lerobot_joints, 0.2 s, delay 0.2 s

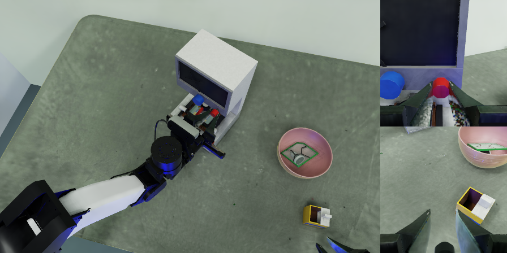R joints -28 55 25 -28 -50 -50, 244 -284 110, 63 51 -58, 61 -79 -3, 25. L joints -34 110 56 50 -9 0, 474 28 180, 91 -41 -10, -41 -91 0, 17. Camera 159 7 787, 40 10 -91, 24 -97 -1
{"right_j1.pos": -28.1, "right_j2.pos": 54.7, "right_j3.pos": 25.2, "right_j4.pos": -28.4, "right_j5.pos": -50.2, "right_j6.pos": -50.0, "right_grip.pos": 28, "left_j1.pos": -33.6, "left_j2.pos": 110.3, "left_j3.pos": 56.1, "left_j4.pos": 50.3, "left_j5.pos": -8.9, "left_j6.pos": 0.4, "left_grip.pos": 19}

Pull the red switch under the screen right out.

{"right_j1.pos": -28.1, "right_j2.pos": 54.7, "right_j3.pos": 25.2, "right_j4.pos": -28.4, "right_j5.pos": -50.2, "right_j6.pos": -50.0, "right_grip.pos": 30, "left_j1.pos": -33.9, "left_j2.pos": 108.3, "left_j3.pos": 53.2, "left_j4.pos": 51.3, "left_j5.pos": -9.2, "left_j6.pos": 0.4, "left_grip.pos": 0}
